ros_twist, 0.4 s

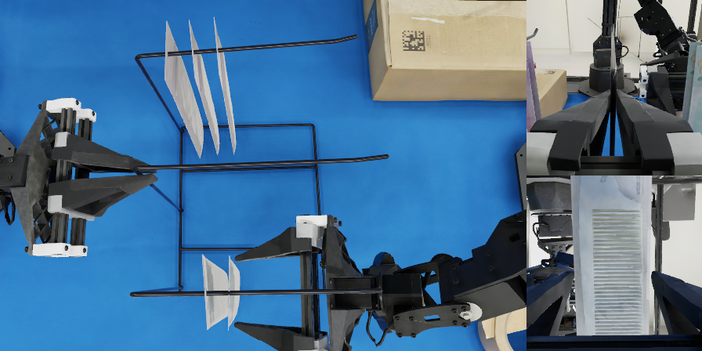R -157 21 192, -2 95 -32, -100 -2 0, 60. L -49 122 260, 4 -98 17, -100 -4 0, 2. Camera -150 5 680, 23 0 -97, 1 -100 0

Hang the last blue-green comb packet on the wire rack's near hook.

right_twist: {linear: {x: 0.001, y: -0.001, z: 0.000}, angular: {x: 0.00, y: 0.00, z: 0.00}}
right_gripper: {position: 0.048}
left_twist: {linear: {x: 0.000, y: 0.000, z: 0.000}, angular: {x: 0.00, y: 0.00, z: 0.00}}
left_gripper: {position: 0.000}
